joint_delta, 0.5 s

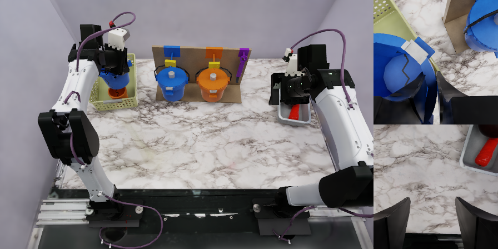R joints 1 81 84 -59 0 0, 328 -295 241, 55 1 -84, 3 -100 0, 66. L joints 3 108 102 -37 22 18, 501 280 230, 69 -33 -64, -43 -90 1, 15. Camera -109 44 852, 49 -1 -87, -1 -100 0

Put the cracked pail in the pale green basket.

R500500500500500500501 L552660745451565558485
